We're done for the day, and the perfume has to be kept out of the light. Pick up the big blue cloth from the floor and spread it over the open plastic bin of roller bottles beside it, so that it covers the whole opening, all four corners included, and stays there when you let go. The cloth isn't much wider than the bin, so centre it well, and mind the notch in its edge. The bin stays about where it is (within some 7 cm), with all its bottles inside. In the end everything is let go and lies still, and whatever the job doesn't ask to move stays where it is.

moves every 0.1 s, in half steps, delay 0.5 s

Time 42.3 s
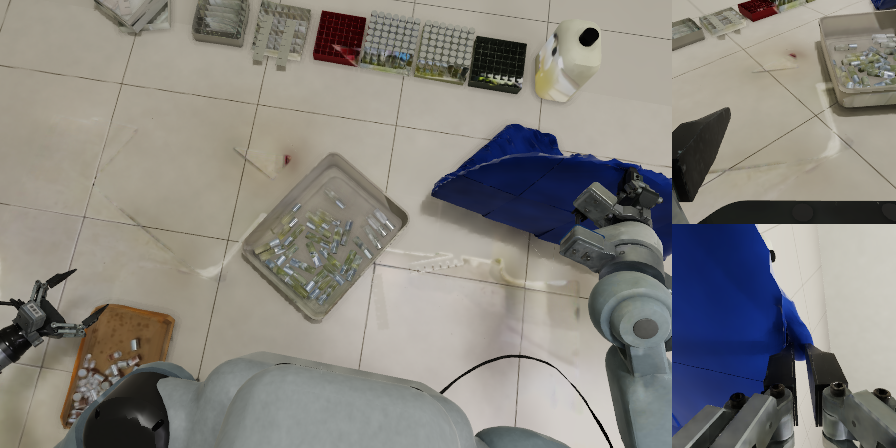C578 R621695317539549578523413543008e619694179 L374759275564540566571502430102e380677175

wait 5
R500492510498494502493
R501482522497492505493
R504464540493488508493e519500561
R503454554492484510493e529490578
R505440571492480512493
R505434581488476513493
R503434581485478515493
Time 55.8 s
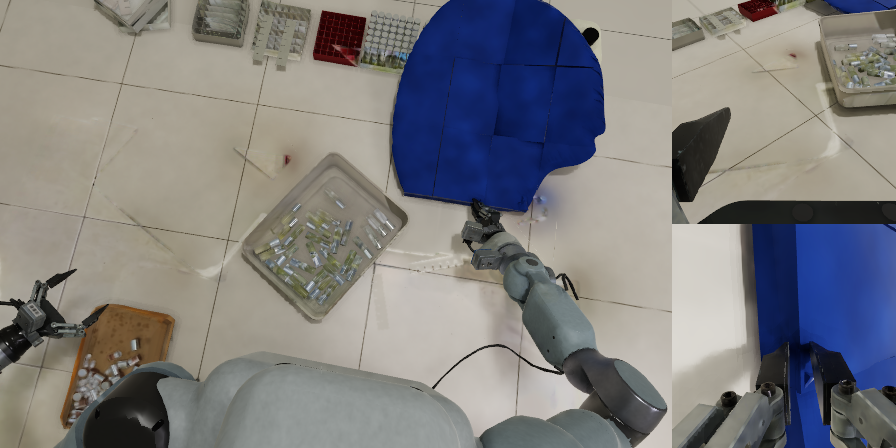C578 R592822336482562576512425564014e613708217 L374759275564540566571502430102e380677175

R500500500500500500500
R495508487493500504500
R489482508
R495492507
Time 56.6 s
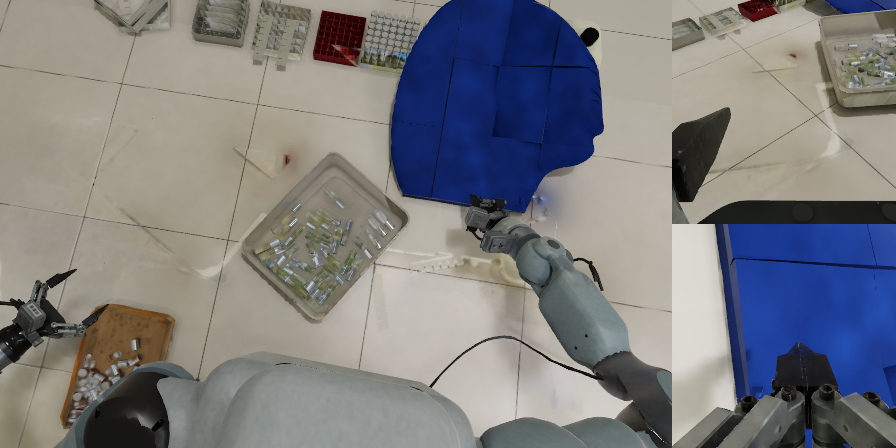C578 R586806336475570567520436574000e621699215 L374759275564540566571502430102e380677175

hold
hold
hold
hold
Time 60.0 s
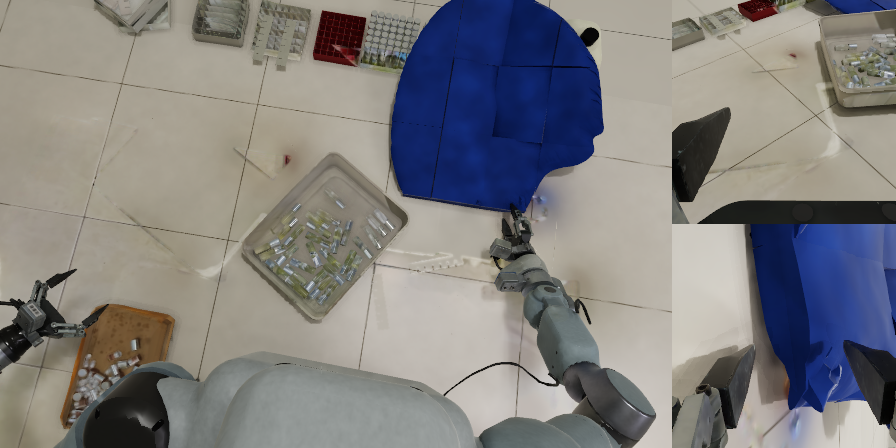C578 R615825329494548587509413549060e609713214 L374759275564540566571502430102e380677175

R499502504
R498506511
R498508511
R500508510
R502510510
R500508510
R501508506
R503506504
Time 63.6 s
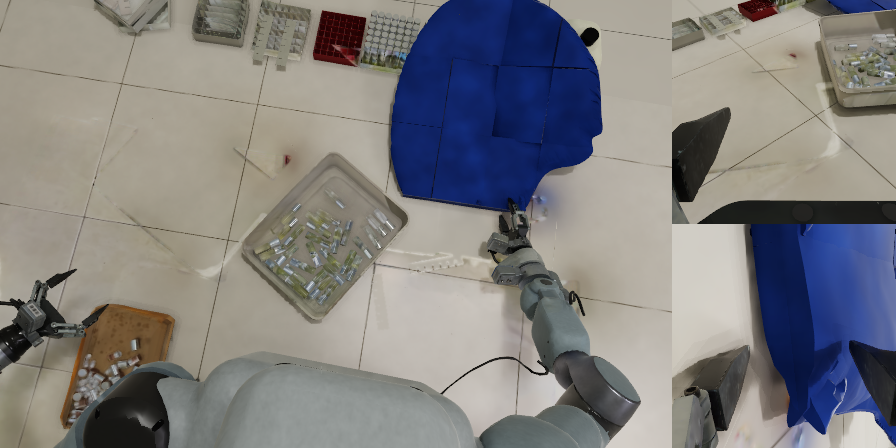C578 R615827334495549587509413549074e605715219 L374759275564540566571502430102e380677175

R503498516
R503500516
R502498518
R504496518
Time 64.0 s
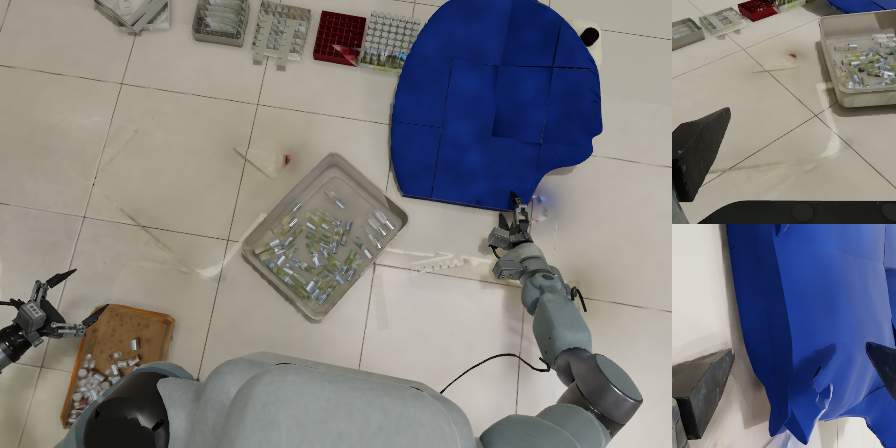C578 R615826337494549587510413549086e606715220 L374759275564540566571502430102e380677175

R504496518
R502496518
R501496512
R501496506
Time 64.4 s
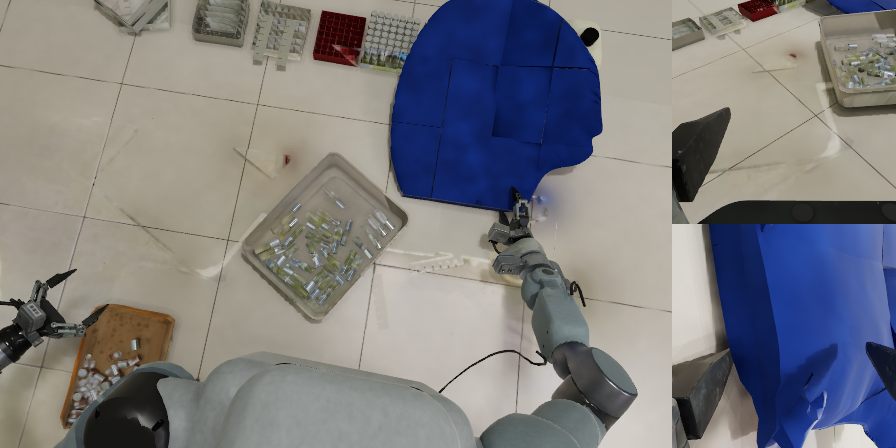C578 R615826340495548587510413549086e604715223 L374759275564540566571502430102e380677175

R501496504
R501498504
R501498504
R501498504
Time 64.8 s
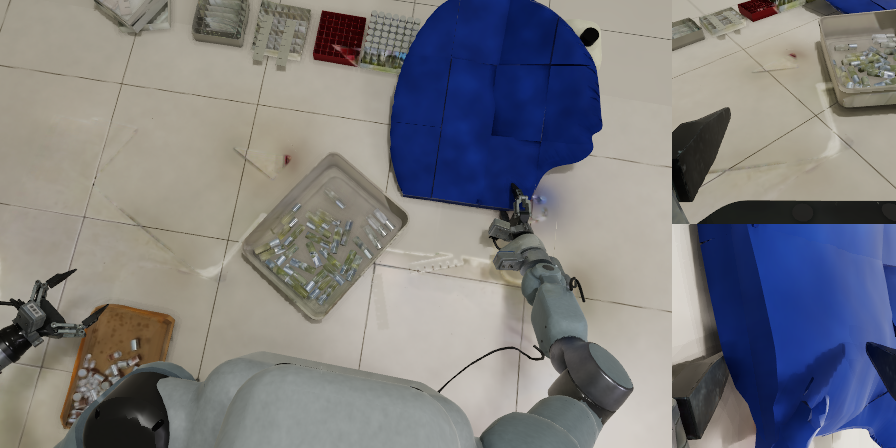C578 R616826342495549587510413549086e603716225 L374759275564540566571502430102e380677175

hold
hold
hold
hold
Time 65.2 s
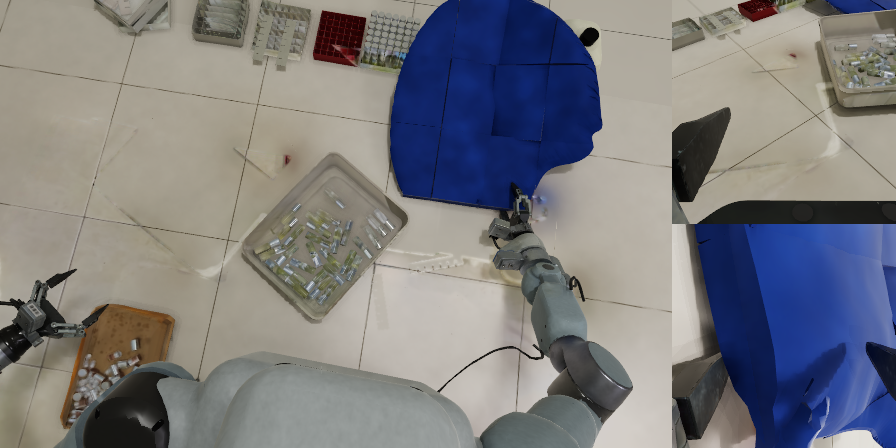C578 R616826342495549587510413549086e603716225 L374759275564540566571502430102e380677175

R500498500500500500460
R500498500500500500460
R500500500500500500460
R500500500500500500460
R500502500500500500460
R500504498498500500460
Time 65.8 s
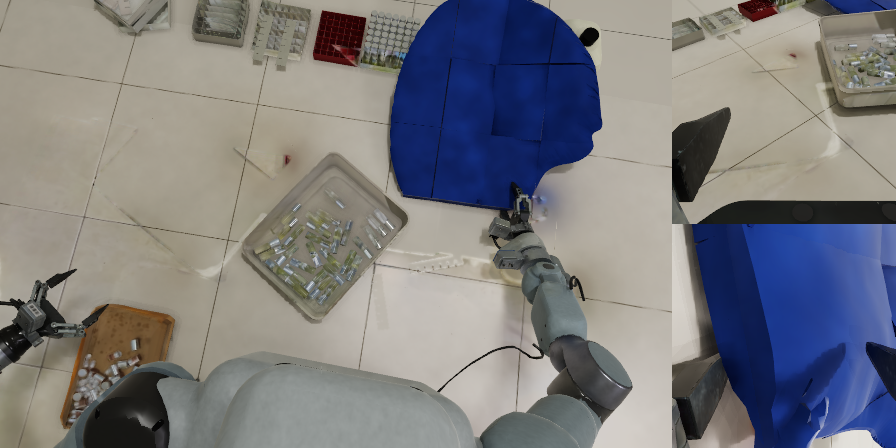C578 R616825343495548587509413549081e603716225 L374759275564540566571502430102e380677175

R500502498498500500460
R500502498500500500460
hold
hold
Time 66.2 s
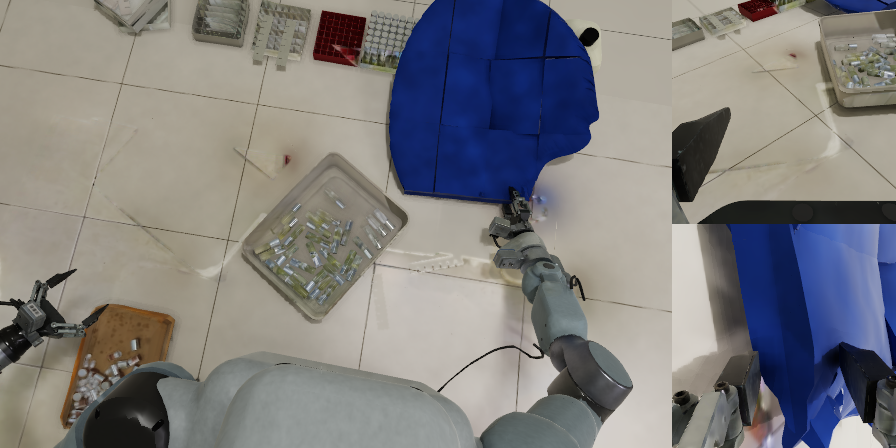C578 R616825343495548588510413548047e603716225 L374759275564540566571502430102e380677175

hold
hold
hold
hold
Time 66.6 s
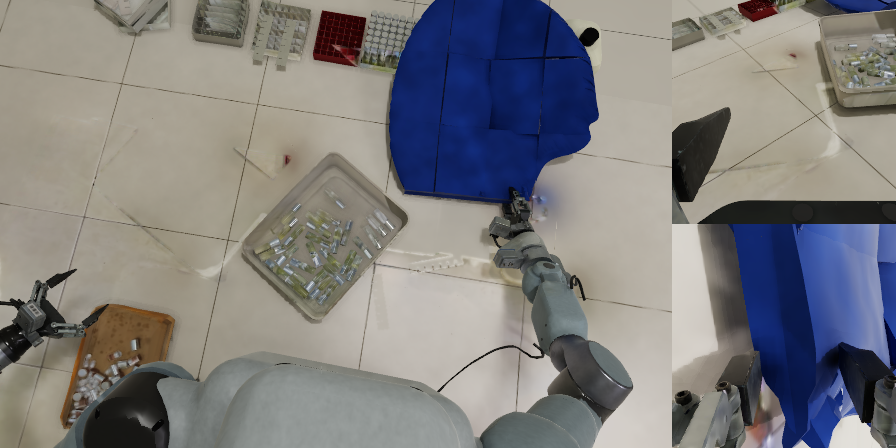C578 R616825343495548588510413548046e603716225 L374759275564540566571502430102e380677175

R500494498 L523498512505506503500
R498488498 L546494523508508507500
R498480498 L567490535511510506494
R496476501 L572490534511512506494
R496476503 L568490533512512508500
R495476505 L569488535512512508500e524530489
R495474505502502500490 L571488534512512508500e530540488
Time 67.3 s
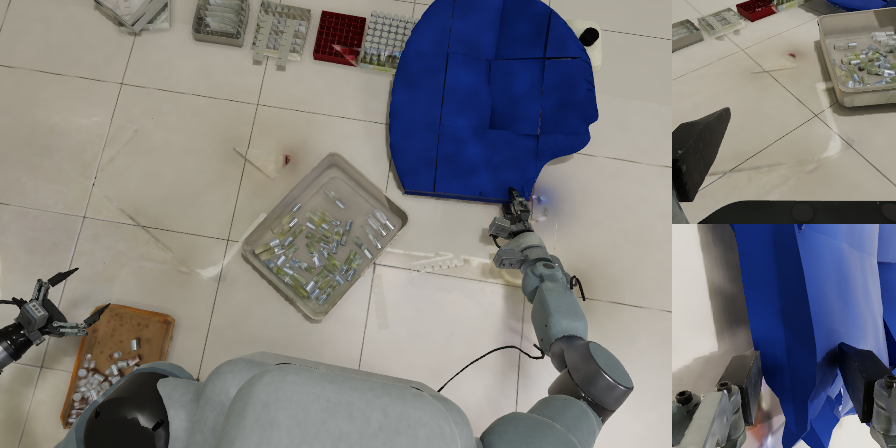C578 R616825343495548587510413549046e604715225 L376759276564540565570504429102e380677175

R497474505 L565484539511510506500
R495472507 L565484539512508508495
R497472507 L569488535512510508495e524536497
R497472507 L570488532511512506500e528542498
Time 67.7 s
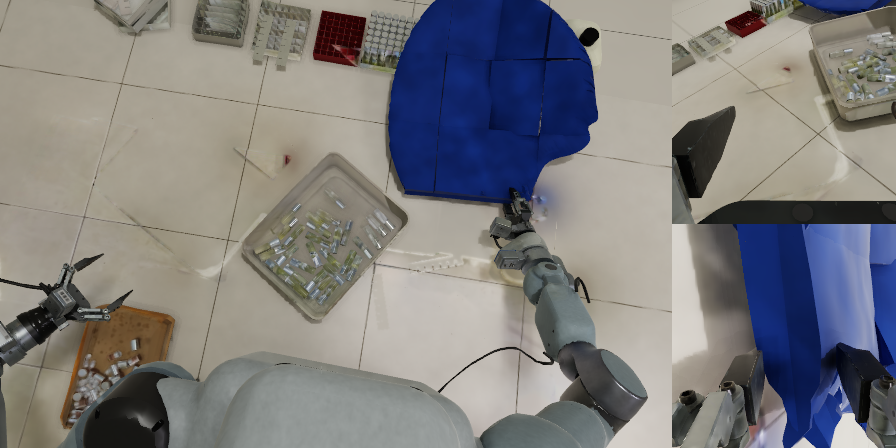C578 R615821342495549587509413549043e607713222 L389758282567539563564513424096e382678174

R497472507 L567486537514510507500
R495472507502502500490 L569488539512510508500
R495472507 L571488534511510506500
R495472507502504500490 L569486535512510508500
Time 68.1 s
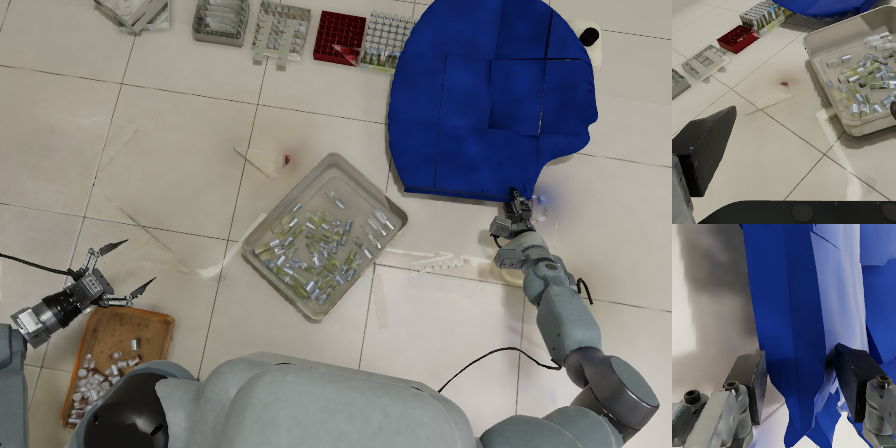C578 R614818342495549587509413549040e610711219 L401756289569539561557522421094e386684172

R495470507 L569488535512510508500
R495470507 L569486535511512506500e518540517
R495470507502502502490 L569488535511512506495e518542519
R495472507 L569488537512510508495
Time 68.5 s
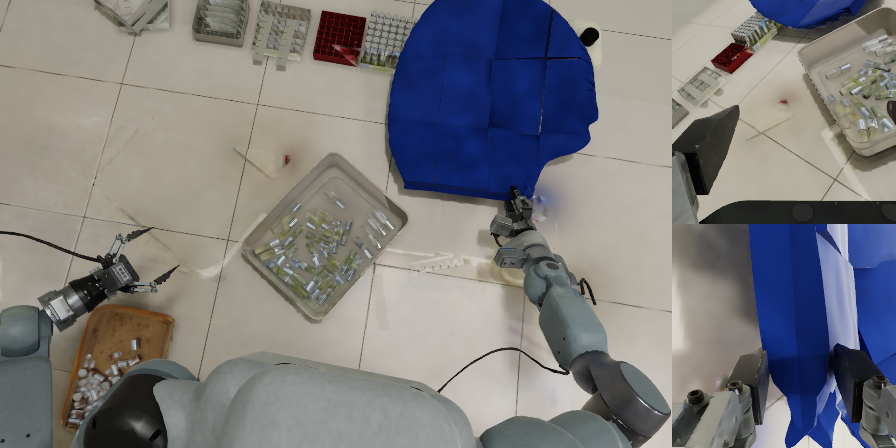C578 R613814342496549587509413549038e613709217 L414755296571539559550532419092e389691173

R496470509502504502490 L567488535512510508500
R498470509 L566486533511510506500
R498470509 L560488530509508506500
R498472511502504500490 L552490526507508505500
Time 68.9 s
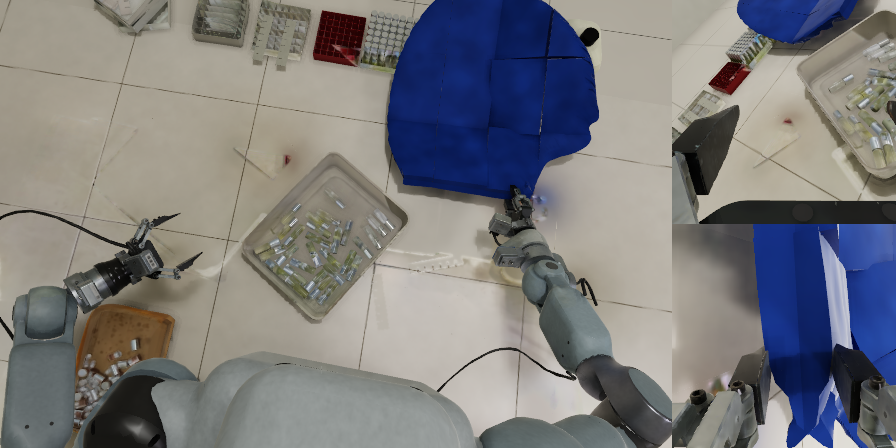C578 R612811342497550587510414550036e615706214 L427753302573539556541541418091e391697176

R500474510 L543490520507508503500
R499476513 L528494515505504503500
R502480510 L523494512505502503500
R502480510 L522494510505504503500
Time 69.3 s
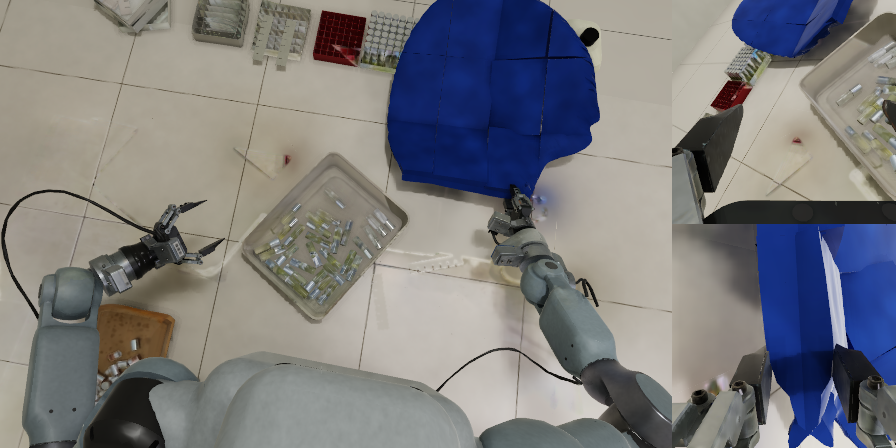C578 R611808341498550587511414550035e616705213 L439752309574539554533549419088e393702180

R504480511 L520496510
R504480511 L516496509
R504480511 L516496509502502502500
R502480512 L516496509
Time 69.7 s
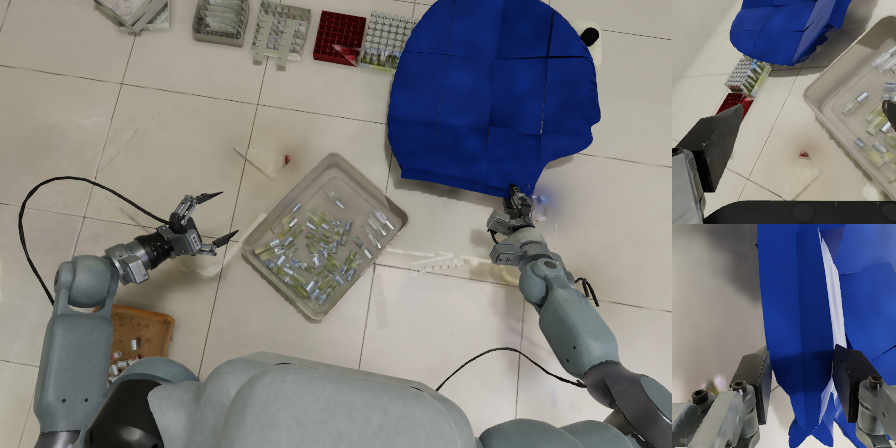C578 R610806341499551586511414550035e617704212 L446751313575539553529553420088e393705184

R502482512 L516496509504504501500
R504482511 L511498506
R504484509 L507498503
R506484509
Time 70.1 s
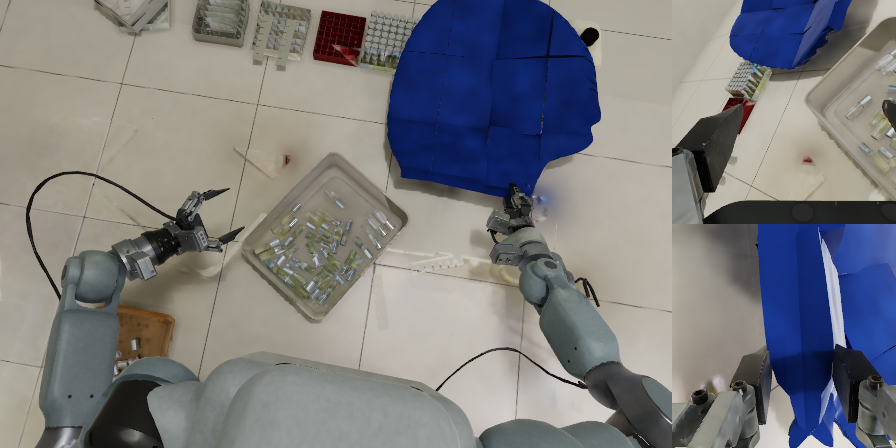C578 R610805341499551586511414550035e618703211 L449750314575539552527554420088e393707185

R506486509
R506486511
R504488509
R504490507
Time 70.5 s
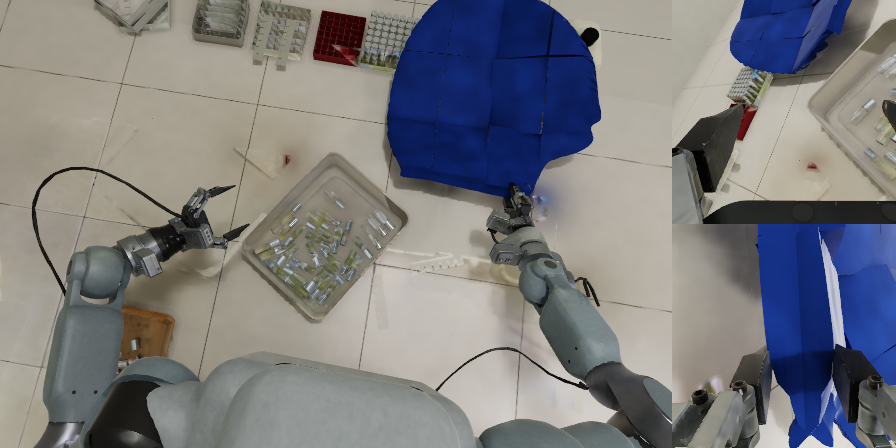C578 R609804341499551586511414550035e618703211 L452750315576539552525556421088e393708187

R501494504
R500496502
hold
hold
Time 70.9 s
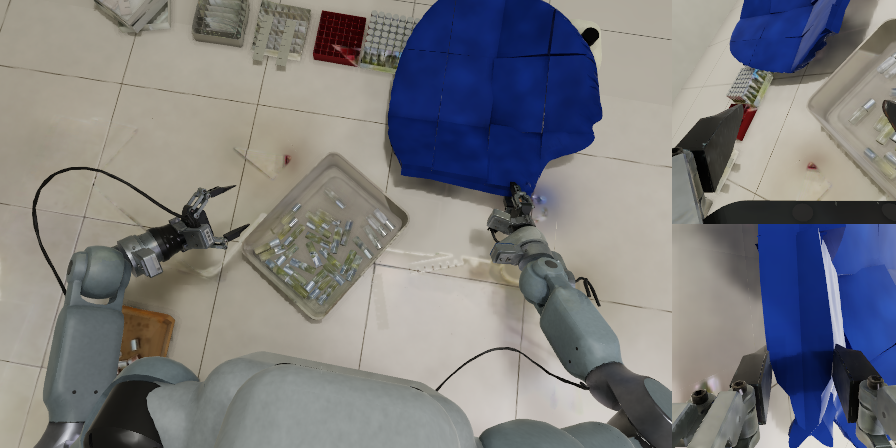C578 R610804342499550587511414550035e618703211 L452750315576539552525556421088e393708187

hold
hold
R498498500500502500490 L526508507503502504500
R494498499498504500490 L551516512508506507500
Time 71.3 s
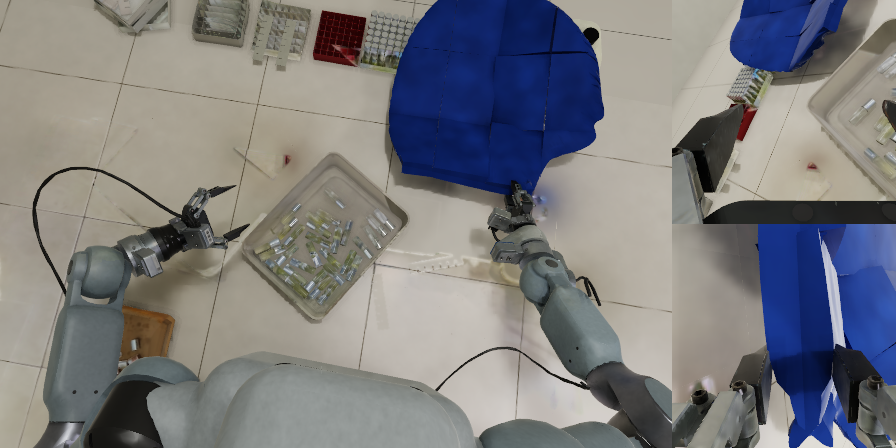C578 R610803342500549587512414549035e618702211 L452750315576539552525556421088e394708187

R491498498 L572514513509508504500
R489500496498502500490 L574516513509508504500
R491500494498504500490 L575516515509510504500
R491502494 L549508510504506501500
R491502494 L547510511505504503500
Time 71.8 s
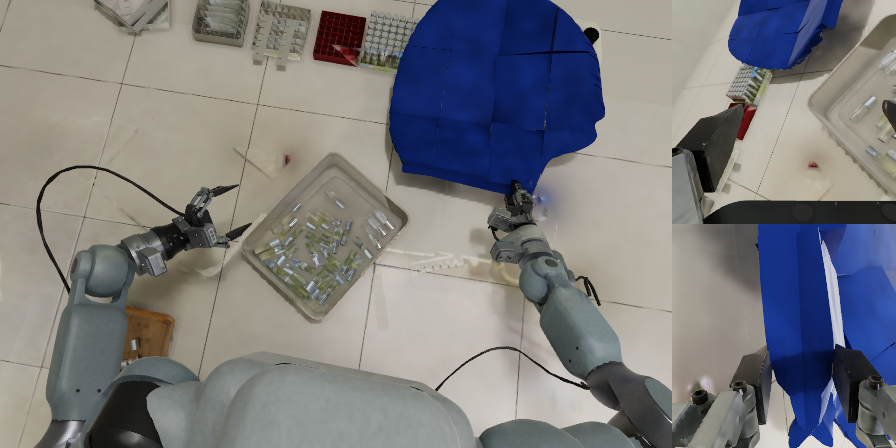C578 R610802343501549587512414549035e618702211 L454752316576540552523558422088e394709188

R492502493 L556520513508506507500
R491502494496502501490 L574518513509510504500e517526531
R492504493 L547510509504506501500e506514521
R491502494 L546514507504506501500
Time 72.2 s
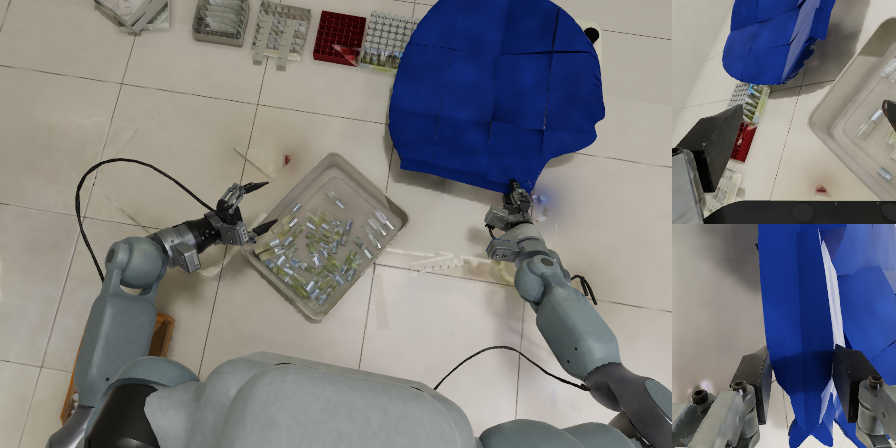C578 R608801343502550587513414549035e618702211 L468755319577540549516563424088e398715192

R491502494498502500490 L556520513507506505500
R489502494 L574522513507508505500
R491504494 L547512509505504503500
R491504494498502502490 L545512511505504503500
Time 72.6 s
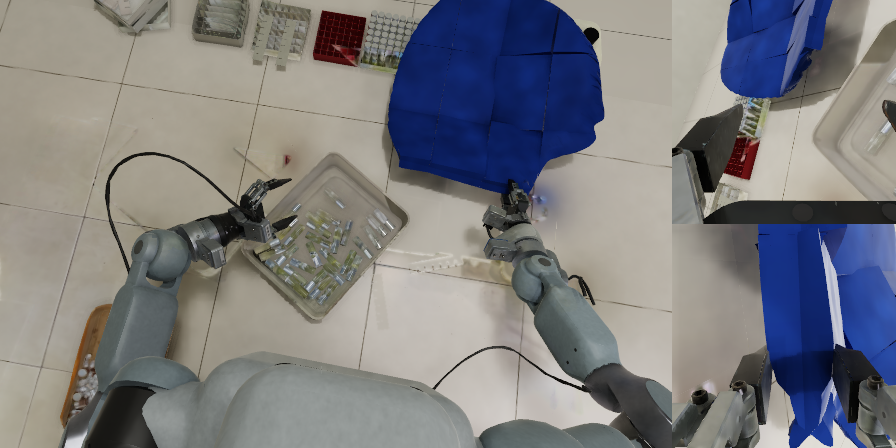C578 R607800342503550586514414550035e619702210 L479758321578540548510568427088e402720197

R491502494496504503490 L556520513507506505500
R489502494 L572520513509508504500
R487500495 L572522513507510505500
R489502494498502500490 L572520513507510505500e521518543
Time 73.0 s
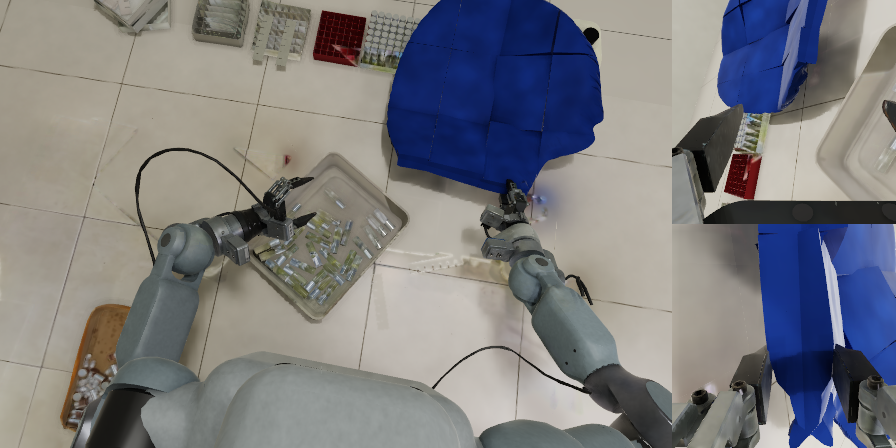C578 R606800342504551586515414550035e619702210 L490761323579541546504572430088e406724202

R488502492 L573520515509508506500
R491504494 L546516507505504503500
R491504494496502501490 L547516509503506504500
R491504494 L554524515506506507500e513510542
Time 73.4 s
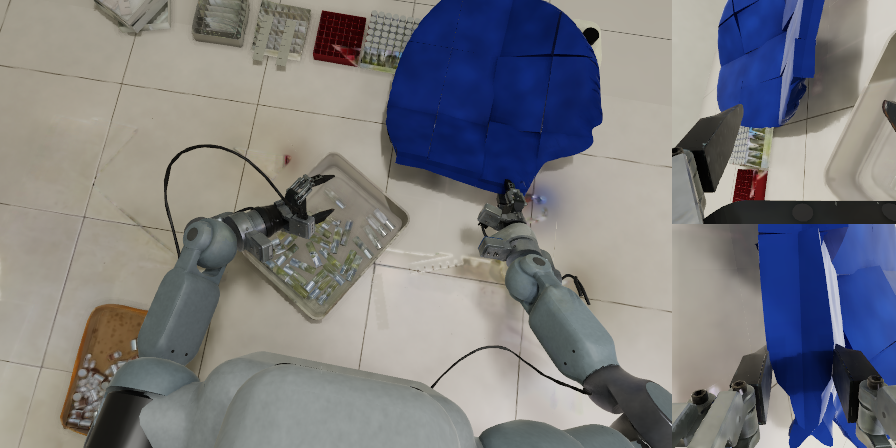C578 R605799342505552586517415550035e619702210 L501765326579541545498575434088e411728207

R489500494498502500490 L573522515507508505500e517512550
R493502495 L546518505505506503500
R491502494498502500490 L543522509503504504500
R489502494496504501490 L552530516505504505500
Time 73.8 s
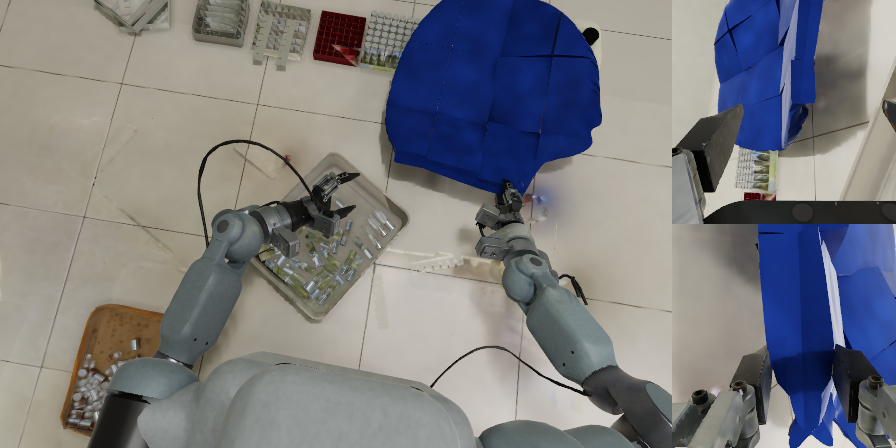C578 R604799341506552585517415550035e619702209 L513768329580542543492579439088e416731214

R484502493 L569530518505506503500e523508552
R487502495 L543522509e503500542
R487502495498502502490 L539528510500504502500
R484502493 L546536517
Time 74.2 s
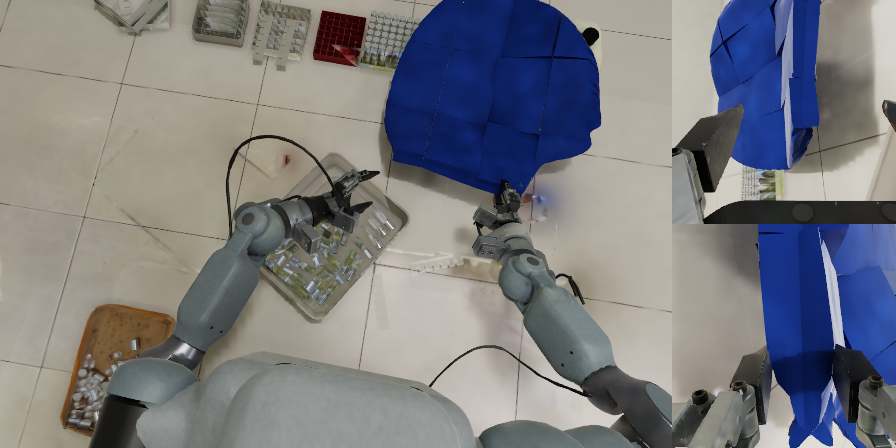C578 R603798341508553585518416551035e619702209 L524771331580543542486581443088e419733221

R480500494496502501490 L563540519500502502500
R485502495 L539526512e509498541
R485500495498502502490 L535528513500500502500e504496546
R487500495 L538536517503502504500
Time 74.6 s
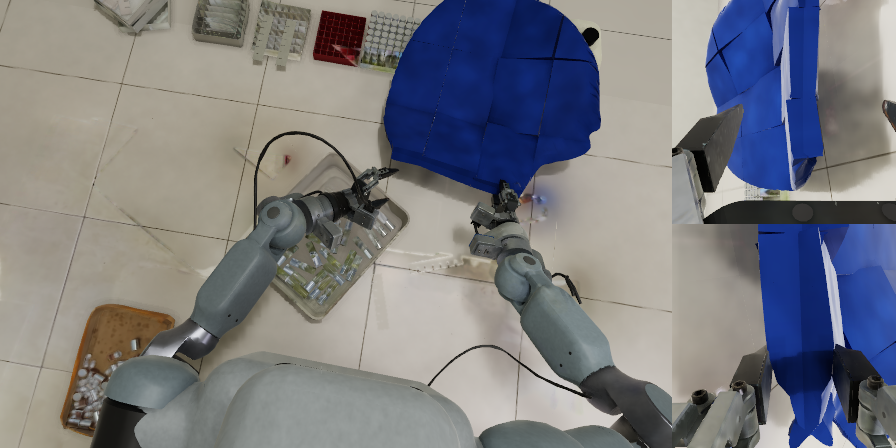C578 R601797341509554584519416551035e619702209 L534776334581543541483583446088e423734229

R485500495498502500490 L548536513
R487502495 L537530511
R489504496 L522520508e502494536
R491504496 L519518504500502502500e494490538
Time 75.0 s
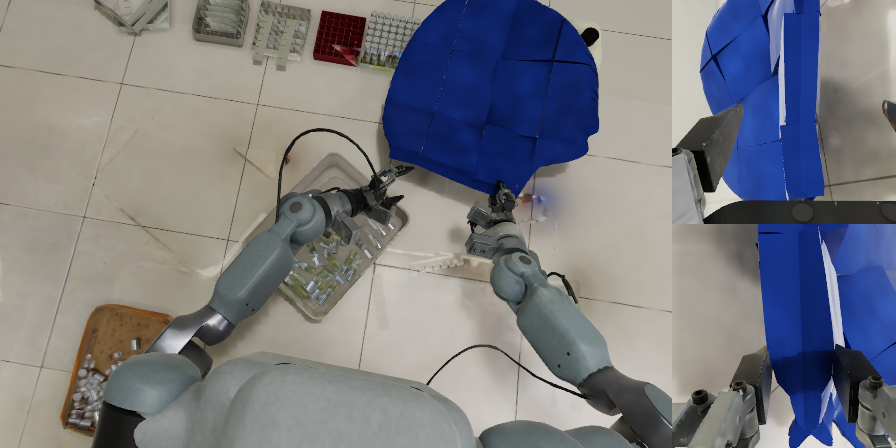C578 R599797340511555583521417552035e618702209 L544781338581543541482583447088e428735236

R491504496498502502490 L516518507
R489504494 L515516505
R491504496 L513512505
R493504495 L513512503e498492527
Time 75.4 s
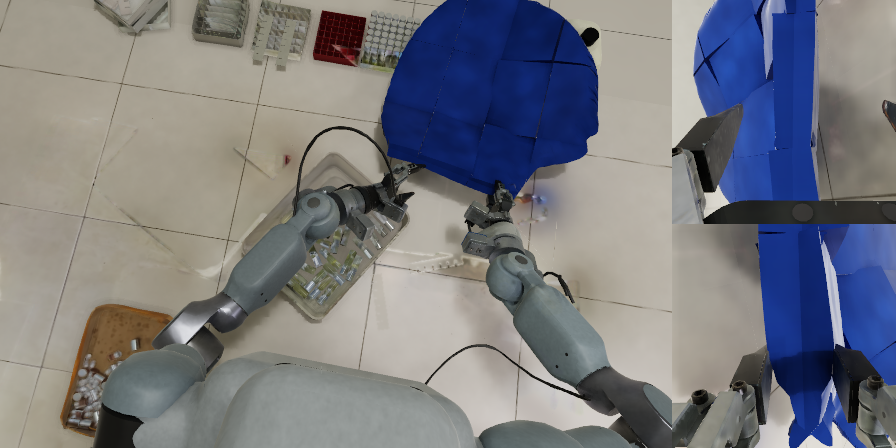C578 R598796340512555583521417552035e618703209 L551786340581543540482584448088e433735243

R493504495e492510491 L511510504e494490530
R493504495e492510491 L509514504
R493506495 L507512505
R493506495 L506508501
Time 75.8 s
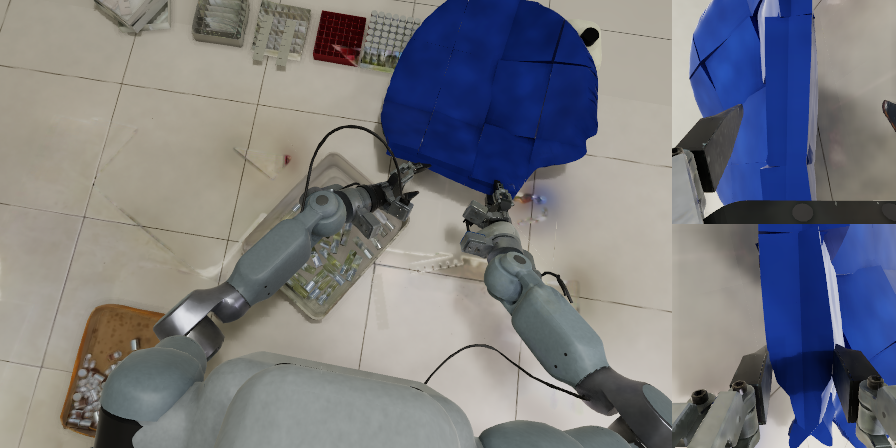C578 R597796340512555583523417552035e618703209 L555789342581543540480584449088e433734248

R495502497 L504502499e496496509
Le494496509
hold
L496502501
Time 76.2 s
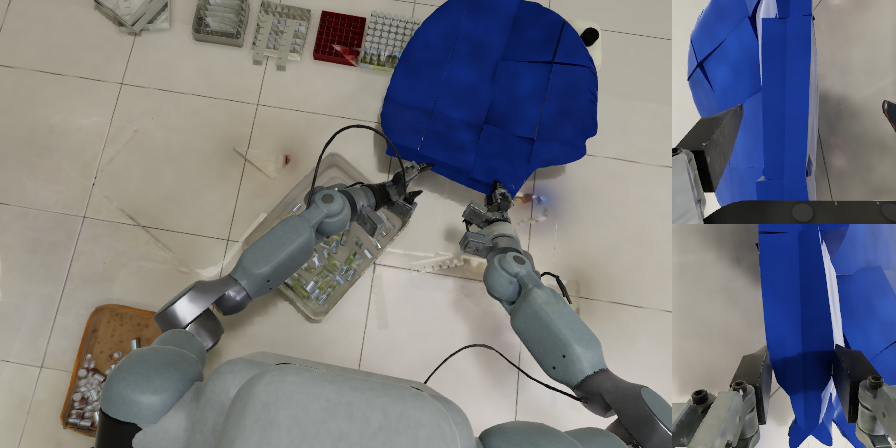C578 R597796340512555582523418552035e617704208 L557790343581543540480584449088e433733252

L496502501
hold
hold
hold
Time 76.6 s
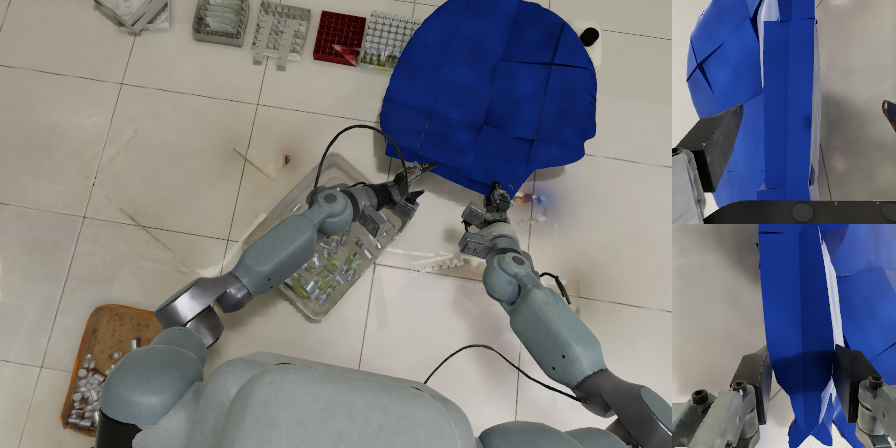C578 R596796339512555582523418552035e617704208 L558790342581543540480584449088e433732253

hold
hold
hold
L521504512
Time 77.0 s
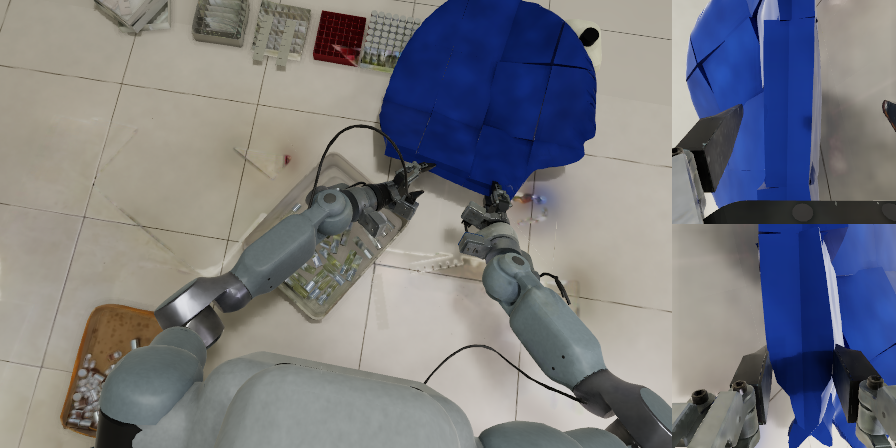C578 R596796339512556582523418552035e617704207 L558791343581544540480584449088e434732254

L540506524
L556510531
L553516528e548484551
L539520520e535482548
L530520516
L527516513
L526514509
L522510510e518484529
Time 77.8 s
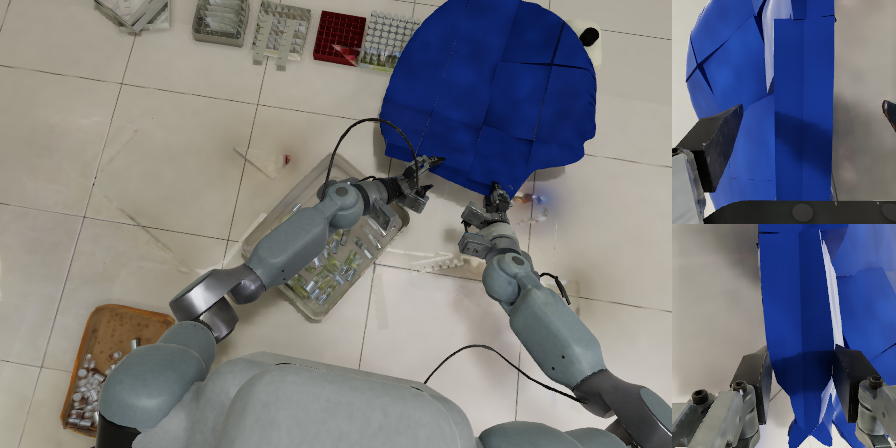C578 R596796339512556582523418552035e617704207 L565792347581543540481584449088e440731258

L518508507e512484530
L513508505503502504492
L511510506502502502493
L517504505500502500494
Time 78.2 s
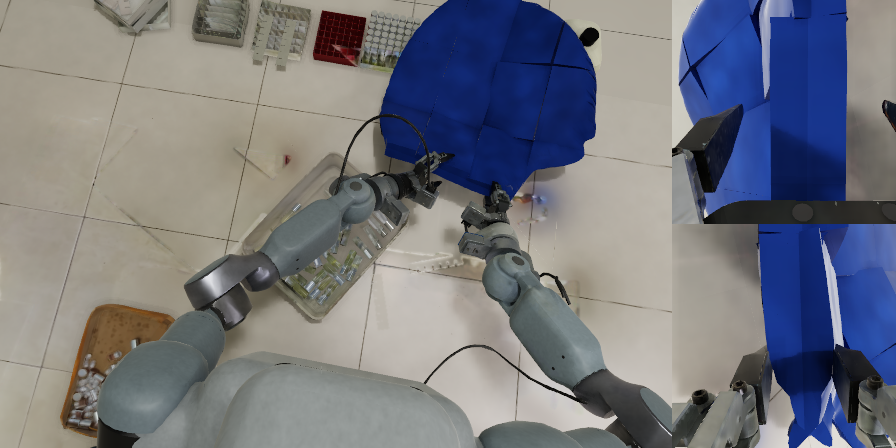C578 R596796339512556582523418552035e617704207 L571795350581544540480584449088e447729264

L515506505
L513502503500500500460e510490516
L508500500502500500460e501492514
L502500500502502502460
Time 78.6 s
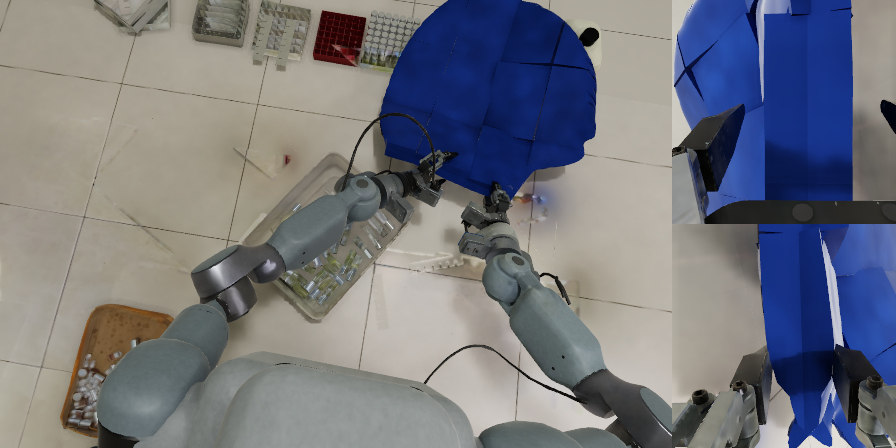C578 R596796339512556582523418552035e617704207 L573797352580544540480584449084e450727268

L498502500500502502460
L498500502500500500460
L499498504500500500464
L498498502500500500466
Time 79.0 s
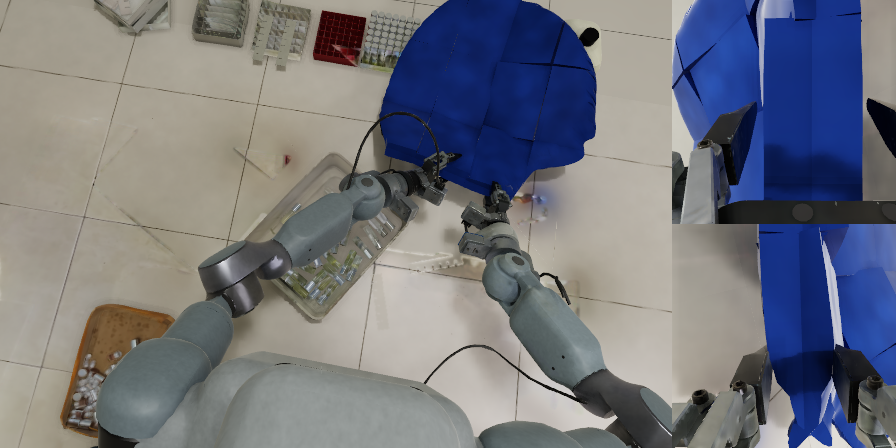C578 R596796339512556582523418552035e617704207 L576798353581543540480584449061e452725270

L500498502500500500466
L500498502500500500466
hold
hold
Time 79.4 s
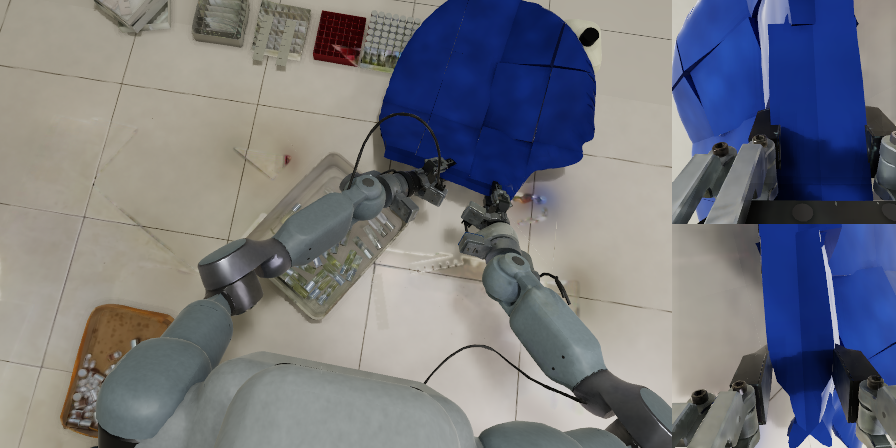C578 R596796339512556582523418552035e617704207 L576798352581544539480584449035e452725271

hold
hold
hold
hold
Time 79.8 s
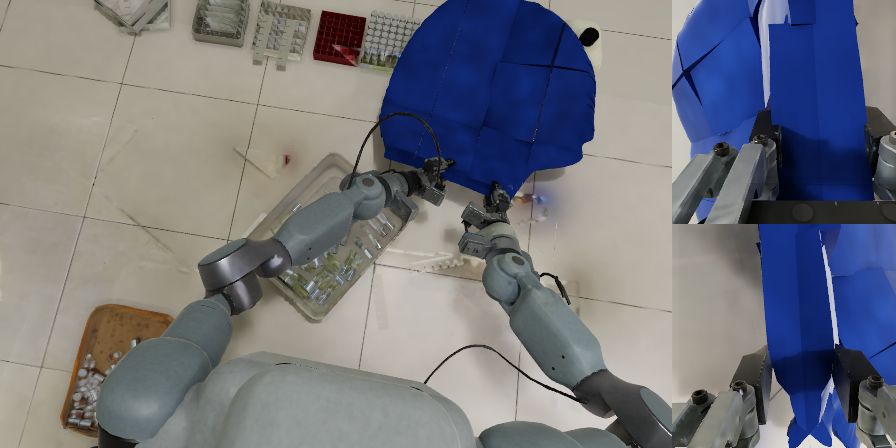C578 R596796339512555582523418552035e617704207 L576798352581544539479584449034e452725271

R500502500498500500536
R500502500498500500536
R500502500500500500530
R502500500500502498512
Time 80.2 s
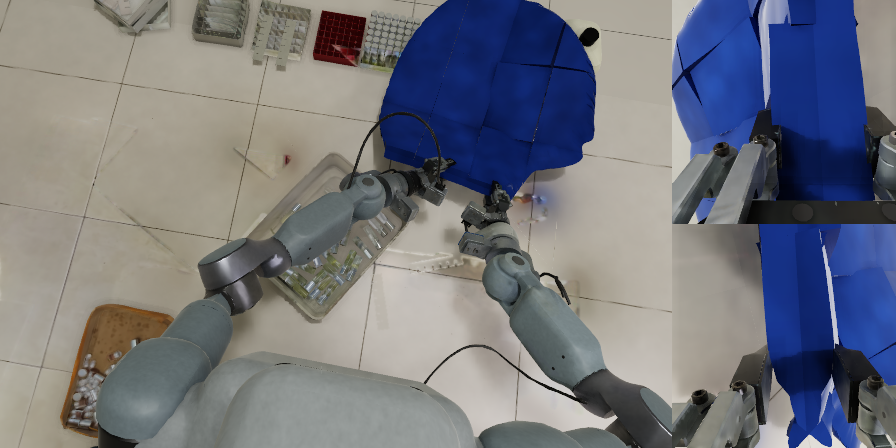C578 R596796339512555582523418552035e617704207 L576798353581544539479583449034e452725271

hold
hold
hold
hold
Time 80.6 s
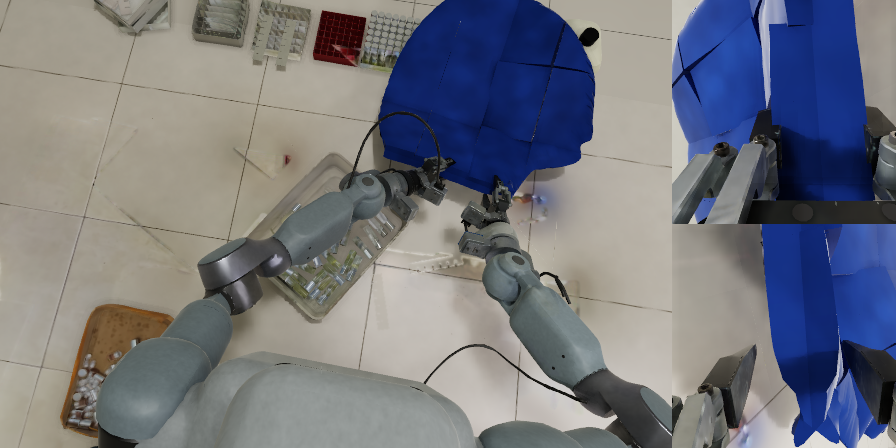C578 R596796340512556582523418552063e617704208 L576798353581544540479584449034e452725271

R497498496
R499496494
R497486476
R498476462
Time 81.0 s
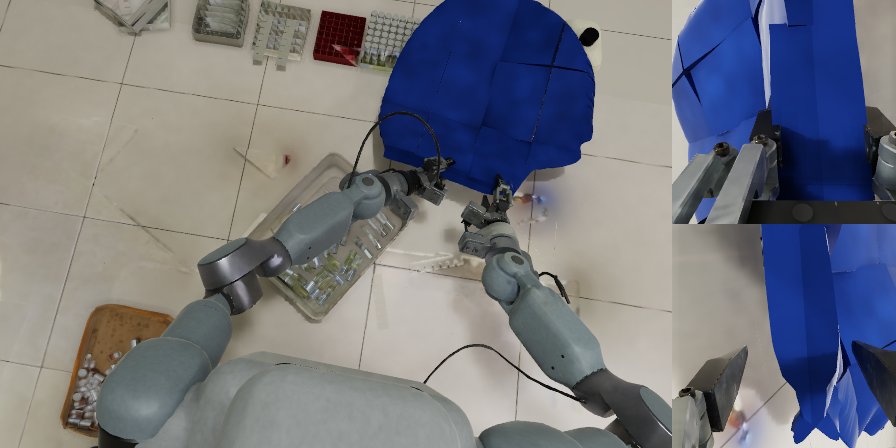C578 R596796339513556582523418552070e617704208 L576798353581544540479584449034e452725271

R493464448 Le495492513
R490458443 Le493490516
R489462447
R495466446500496502500 L493490504498500502490
R502464440e523450452 L491480504495502503490
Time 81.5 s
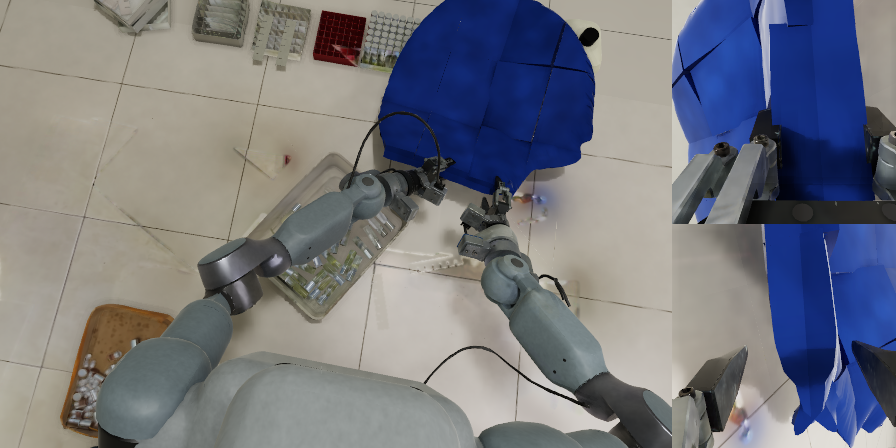C578 R596794337513556582522418553070e618702206 L576798353581544540479584449034e452725271

R507472447500496500500e516458458 L493476504494502501490
R503474448503484504500 L491458504488504502490
R514472442505474503500 L484442503482504504490e455474538
R530478437502474502500 L479422508482506504490e450466545
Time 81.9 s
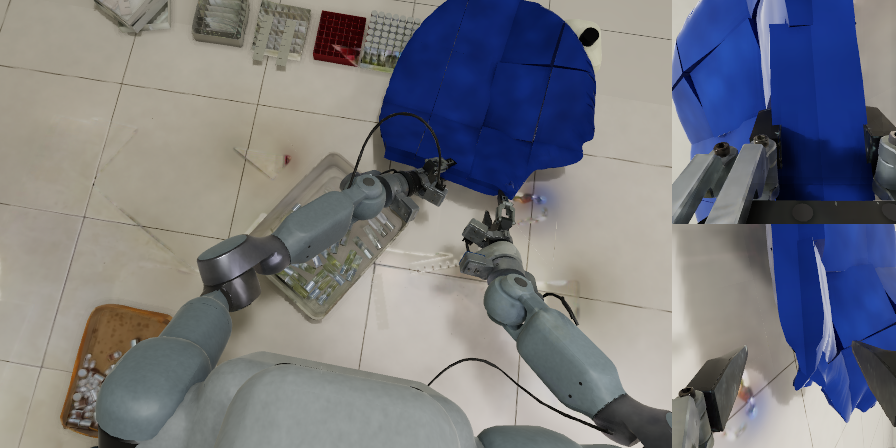C578 R594787326512556582523418553070e623695198 L576798352581544539479583449034e451724273

R524480440500476502500 L480422502481508506490
R524484448500480502500 L485432497482506504490
R525486446500480500500 L483430497482506504490
R525486444502478500500 L476432493481508506490
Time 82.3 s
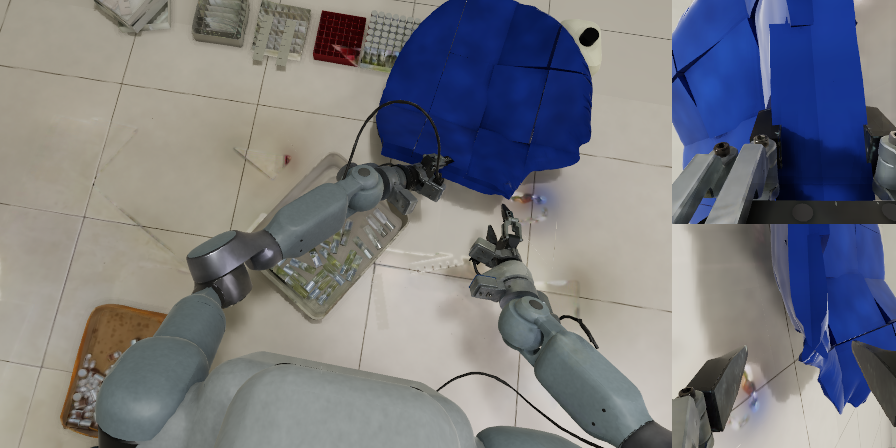C578 R595781315504555584520417553070e627684191 L573793353580550534475578443034e446722275

R528488447502482500500 L477434497485508505490
R529490445500482502500 L476434493487508505490
R527486443500478502500 L470436484483508506490e468462533
R532488446500480500500 L473438487485506505490e470462531
